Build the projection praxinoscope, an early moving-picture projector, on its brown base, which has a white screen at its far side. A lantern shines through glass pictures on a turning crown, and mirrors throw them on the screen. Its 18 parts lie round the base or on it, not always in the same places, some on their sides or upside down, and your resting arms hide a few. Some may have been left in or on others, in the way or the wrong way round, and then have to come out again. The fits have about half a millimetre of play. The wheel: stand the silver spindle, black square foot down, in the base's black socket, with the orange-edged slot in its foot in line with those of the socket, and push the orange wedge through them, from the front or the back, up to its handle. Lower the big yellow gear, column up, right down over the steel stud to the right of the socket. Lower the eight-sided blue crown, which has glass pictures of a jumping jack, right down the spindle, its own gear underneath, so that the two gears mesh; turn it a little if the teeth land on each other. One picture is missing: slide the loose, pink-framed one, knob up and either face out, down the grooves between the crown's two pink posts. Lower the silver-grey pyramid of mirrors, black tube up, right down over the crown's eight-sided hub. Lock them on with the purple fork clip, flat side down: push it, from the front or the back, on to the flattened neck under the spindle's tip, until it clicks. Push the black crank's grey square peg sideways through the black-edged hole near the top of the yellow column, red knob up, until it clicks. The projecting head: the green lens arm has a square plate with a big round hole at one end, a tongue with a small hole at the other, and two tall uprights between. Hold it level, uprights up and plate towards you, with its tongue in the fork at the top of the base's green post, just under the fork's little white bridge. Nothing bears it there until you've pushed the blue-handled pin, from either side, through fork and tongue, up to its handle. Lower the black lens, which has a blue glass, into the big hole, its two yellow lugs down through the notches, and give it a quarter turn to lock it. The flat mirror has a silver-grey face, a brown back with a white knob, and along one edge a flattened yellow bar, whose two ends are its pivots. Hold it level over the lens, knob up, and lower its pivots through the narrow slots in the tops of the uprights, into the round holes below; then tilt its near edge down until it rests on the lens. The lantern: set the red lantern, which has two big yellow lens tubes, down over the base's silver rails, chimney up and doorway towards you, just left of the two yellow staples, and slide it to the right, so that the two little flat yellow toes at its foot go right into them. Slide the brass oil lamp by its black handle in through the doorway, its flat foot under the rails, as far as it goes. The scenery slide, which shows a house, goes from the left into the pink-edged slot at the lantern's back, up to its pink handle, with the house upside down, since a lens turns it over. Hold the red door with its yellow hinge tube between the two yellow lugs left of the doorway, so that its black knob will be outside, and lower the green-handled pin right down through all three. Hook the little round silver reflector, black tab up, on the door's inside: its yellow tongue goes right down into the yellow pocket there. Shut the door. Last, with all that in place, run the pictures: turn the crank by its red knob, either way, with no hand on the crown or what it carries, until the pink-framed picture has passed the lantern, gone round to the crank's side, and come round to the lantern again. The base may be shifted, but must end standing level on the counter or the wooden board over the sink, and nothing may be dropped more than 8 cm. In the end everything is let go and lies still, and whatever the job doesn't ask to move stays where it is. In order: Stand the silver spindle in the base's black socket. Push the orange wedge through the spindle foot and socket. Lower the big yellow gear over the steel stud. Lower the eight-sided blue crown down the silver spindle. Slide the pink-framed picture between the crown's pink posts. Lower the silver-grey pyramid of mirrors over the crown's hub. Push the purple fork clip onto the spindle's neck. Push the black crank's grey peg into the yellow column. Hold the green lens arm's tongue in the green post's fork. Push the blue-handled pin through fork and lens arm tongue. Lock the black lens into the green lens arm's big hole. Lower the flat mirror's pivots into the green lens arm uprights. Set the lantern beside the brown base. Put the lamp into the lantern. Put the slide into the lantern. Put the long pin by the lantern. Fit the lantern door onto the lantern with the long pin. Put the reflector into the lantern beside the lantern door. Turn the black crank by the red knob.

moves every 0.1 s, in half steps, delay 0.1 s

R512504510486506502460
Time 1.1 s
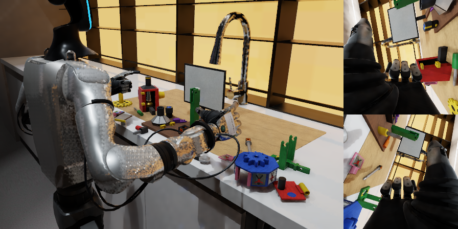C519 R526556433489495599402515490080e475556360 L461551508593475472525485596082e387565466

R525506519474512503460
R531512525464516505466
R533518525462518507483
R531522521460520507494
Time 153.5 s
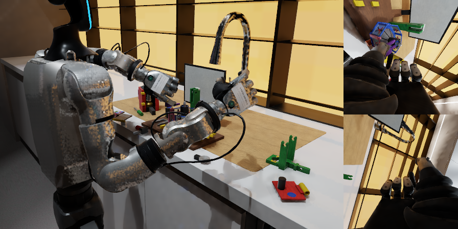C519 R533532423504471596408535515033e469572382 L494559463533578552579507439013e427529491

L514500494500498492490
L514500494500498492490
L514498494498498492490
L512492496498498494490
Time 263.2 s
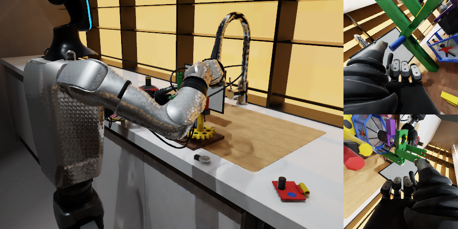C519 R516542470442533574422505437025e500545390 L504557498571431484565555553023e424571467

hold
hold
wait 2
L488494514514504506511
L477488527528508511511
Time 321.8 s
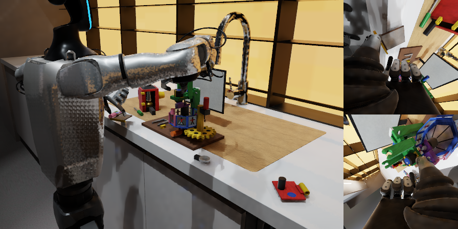C519 R501550471508583554594511468035e502516400 L448575491508597525590503457051e383540481

L500496504
L500498504
L502498504
L502498502
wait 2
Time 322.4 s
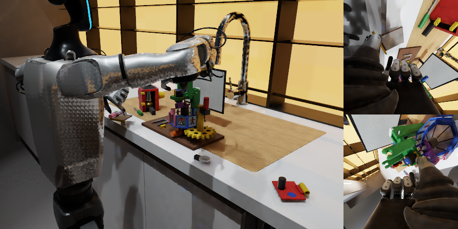C519 R501550471508583554594511468035e502516400 L448574491508596525591503458051e383540481

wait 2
L504512508
L508522514498498500500
L507524516
L502526514
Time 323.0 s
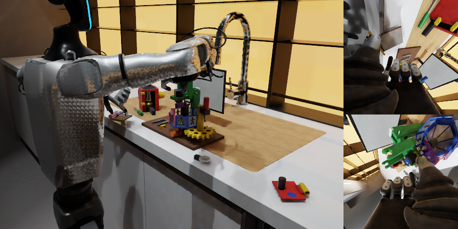C519 R501550471508583554594511468035e502516400 L450576493509597524591502459051e384541482

L502522514
L502516512
L502514510
L502514510
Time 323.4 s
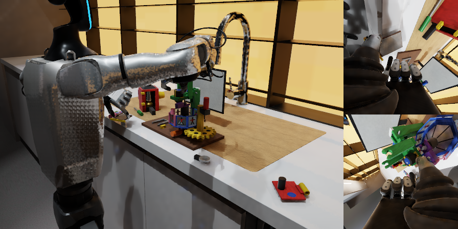C519 R501550471508583554594511468035e502516400 L451579495509597524591502459051e386543482

L502512508
L502512508
L502510508
L502508506
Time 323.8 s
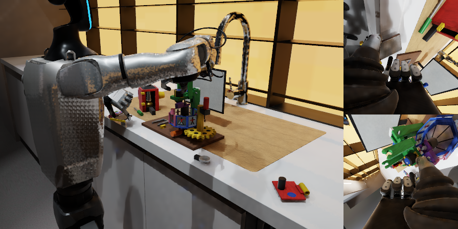C519 R501550471508583554594511468035e502516400 L451581496509597523591502459051e387544483

L500506504
L502504502
hold
L502502500500502500460
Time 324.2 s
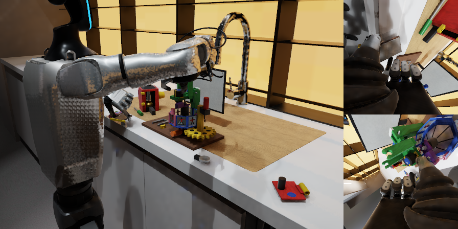C519 R501550471508583554594511468035e502516400 L451582497508597523591502459051e388544483

L500500500500502500460
L500500500502502500462
L500500500502502500462
L500500500502500500462
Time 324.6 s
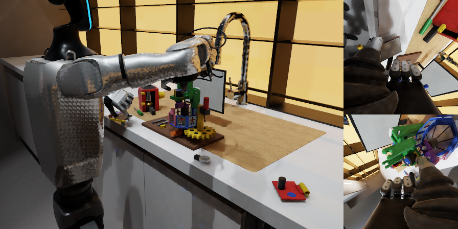C519 R501550471509583554594511468035e502516400 L451582497509597523591502458042e388545483

hold
hold
hold
hold
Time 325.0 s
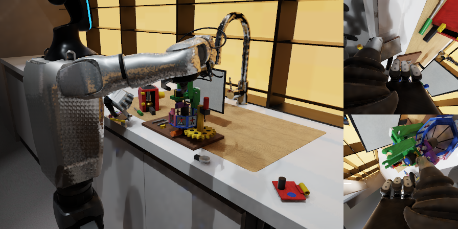C519 R501550471509583554594511468035e502516400 L451582497509597524591502458042e388544483

L500490500
L500478500
L502468498
L502464498
L502476498
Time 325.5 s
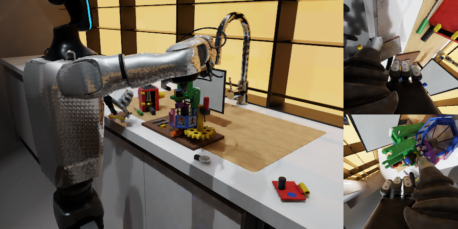C519 R501550471509583554594511468035e502516400 L451578497508597524591503459042e388543483

L502486498
L502494498
L502494500
L502494500
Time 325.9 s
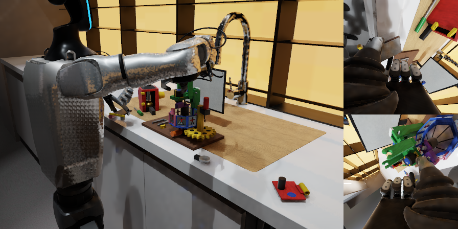C519 R501550471509583554594511468035e502516400 L451577497508597524591502459042e387542484

L500496500
hold
hold
hold
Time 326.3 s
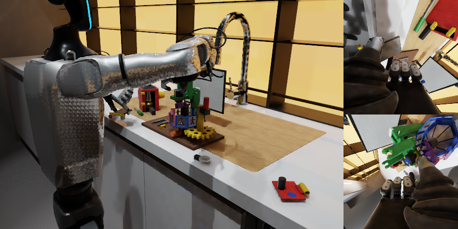C519 R501550471508583554594511468035e502517400 L451576497508597524591502459042e388541484

hold
R492490496514498502490 L520486487490500500490
R484478493528496505490 L539472477480500501490
R470468493538494507500 L543470470472500503490
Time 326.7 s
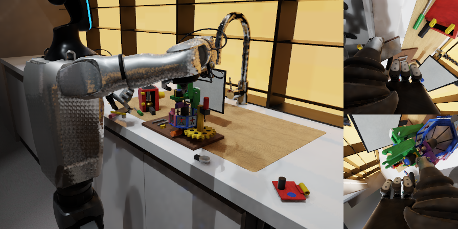C519 R501549470509581557594513468033e503517398 L454574496510597522591500458042e389541485

R462462499540492507500 L535480469470498505490
R458454497542490505500 L531482471470498505490
R456450494542490505500 L533478473472498505490
R450440488542492505500 L541464469464500503490
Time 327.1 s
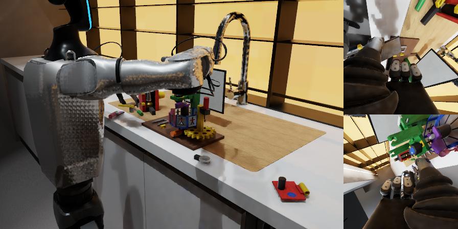C519 R496544468504567574594523474030e503520389 L461567492509599508591495459042e397540488

R443434482542492507500 L549452462456500504490
R437426474542492507500 L549448460450498504490
R435422470542490507500 L545450462448498506490
R439426470538490505500 L539450467448498506490
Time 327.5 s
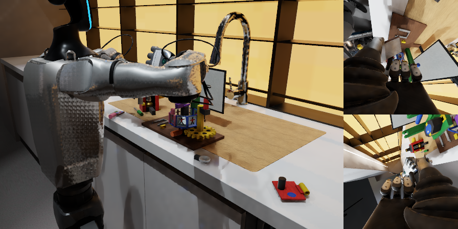C519 R488533464500547588593532483030e501521380 L470558486509598484591486461042e405538491

R447432472534492505500 L535450471450498504490
R465458483520496503500 L529452475452498504490
R482480493510496502500 L527452475452500502490
R494496500 L525454477452500502490
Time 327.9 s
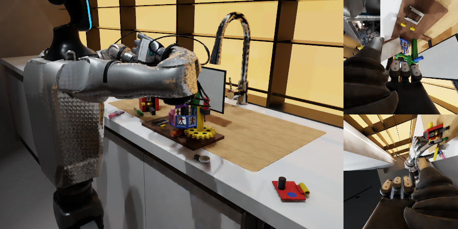C519 R480523460496531595593535493030e499520375 L477548481507588454592476468042e413537492

L523458477452500502490
L519460479452500502490
L517462479454500502490
L513464482454500502490
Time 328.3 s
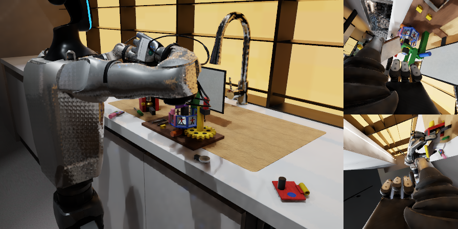C519 R480523460495531595593535493030e499520375 L480542479507574433592470476042e416538492

L511470482454500502490
L509472482454500502490
L509472482454502500490
L507470484454502498490
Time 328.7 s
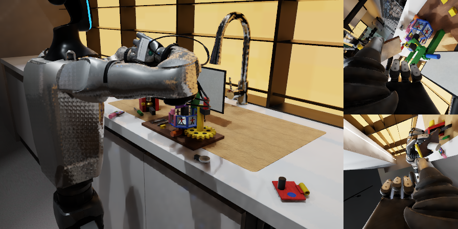C519 R480523460495530595593536494030e499521375 L481537476507550414593466487042e417542491

L505472484454500498490
L502472486454500500490
L500472486454502500490
L496468488454502498490
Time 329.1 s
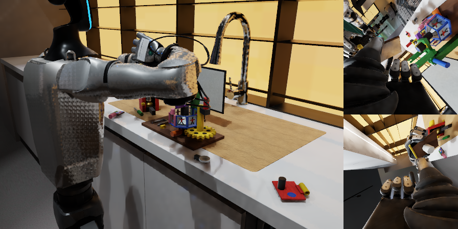C519 R480523460495530595593536494030e499521375 L482534475508524403593464499042e415545490

L492470490458502497490
L494476492472502497490
L494478494480502497490
L494480496484502499490
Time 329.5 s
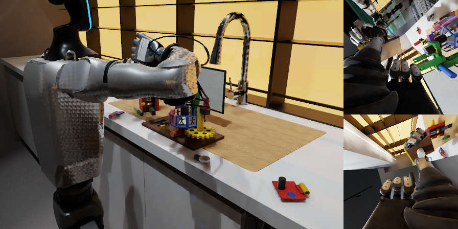C519 R480523460495530595593536494030e499521375 L481531474508505400593464506042e413547489

L492480496484502499490
L492480496484502499490
L492482496486502498490
L496486496492502498490
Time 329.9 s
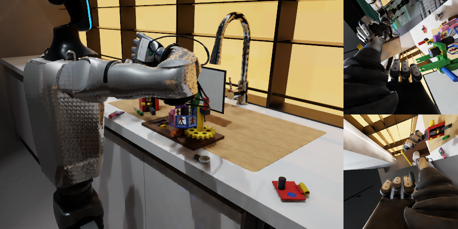C519 R480523460495530595593536494030e499521375 L479529475508495400593465509042e411548489

L498490496
L500494496
L500496496
L500496496
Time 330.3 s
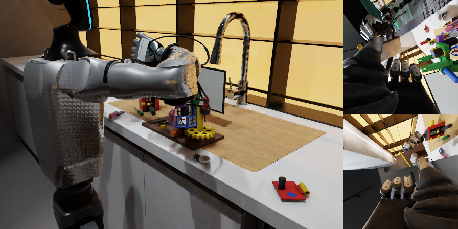C519 R480523460495530595593536494030e499521375 L479528475508492401593465510042e411548489

L500498496
L502498496
hold
hold
hold
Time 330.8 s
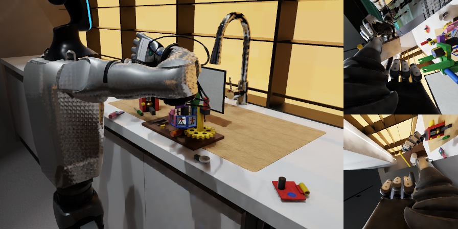C519 R480523460495530595593536494030e499521375 L479528474507492401593465510042e411548489

hold
R500502514
R501504528
R503504526
R505510522
R503510520
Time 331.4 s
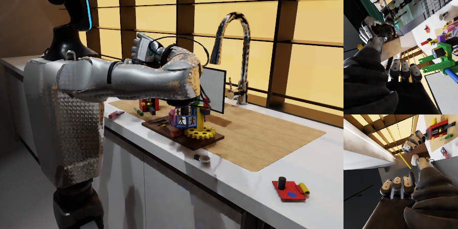C519 R480523464494530595593536495030e501522379 L479528474507492401593465509042e411548489

R501508516
R502506514
R502506514
R500504514
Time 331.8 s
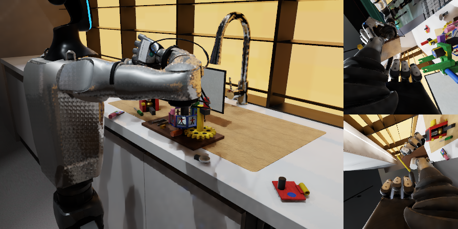C519 R480525467494530595593536494030e502523381 L479528474507492401593465510042e411548489

R500504512
R500504512
R500504510
R500502508
